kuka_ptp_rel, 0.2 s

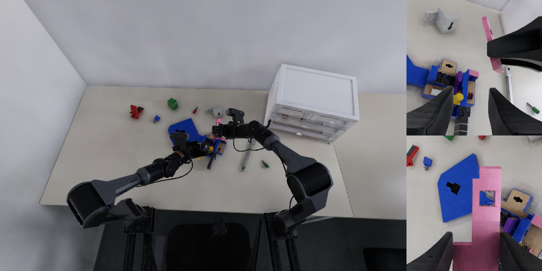R joints 19 97 -63 49 31 -11, 352 -32 168, 35 58 -73, 13 -81 -58, 41. L joints -49 79 -33 -36 -11 0, 281 50 187, 68 -51 -53, -29 -85 45, 31. Camera -93 13 992, 46 2 -89, 3 -100 -1

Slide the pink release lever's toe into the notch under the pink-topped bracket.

R: PTP_REL {A1 2.78, A2 1.10, A3 -2.38, A4 2.44, A5 0.04, A6 3.32}
R: GRIP(30.3)
L: PTP_REL {A1 0.19, A2 -2.01, A3 2.67, A4 -3.42, A5 -3.24, A6 -0.31}
L: GRIP(32.1)
